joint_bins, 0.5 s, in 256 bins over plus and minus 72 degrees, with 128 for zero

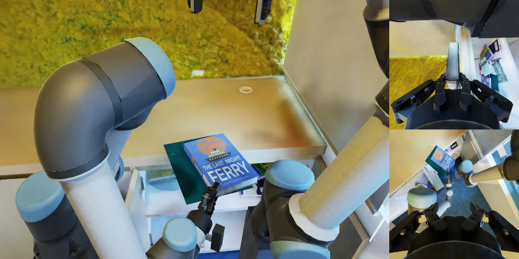R joints -100 -108 52 -34 -90 114, -99 -98 1063, 0 0 -100, -57 -82 0, 85. L joints -314 -59 134 -69 -13 -94, 98 -136 472, 86 -51 2, 4 2 -100, 34. Camera -504 -18 1183, 79 -7 -61, -9 -100 0

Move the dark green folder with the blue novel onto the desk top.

128 128 128 128 128 128 255 166 131 125 111 186 143 1
